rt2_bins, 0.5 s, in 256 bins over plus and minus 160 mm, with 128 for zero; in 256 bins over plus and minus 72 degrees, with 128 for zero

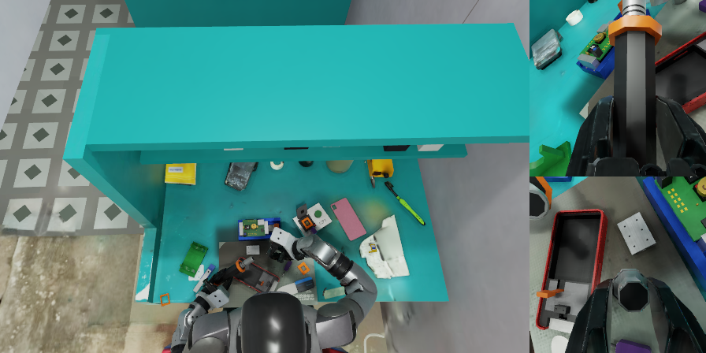R 221 -18 71, 5 65 -76, 90 -37 -25, 24. L 156 125 68, 73 -58 -36, -68 -57 -46, 28. Camera 9 27 1188, 39 -2 -92, -3 -100 1

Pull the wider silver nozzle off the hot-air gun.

0 130 122 99 109 117 135 218 128 128 128 128 128 128 218
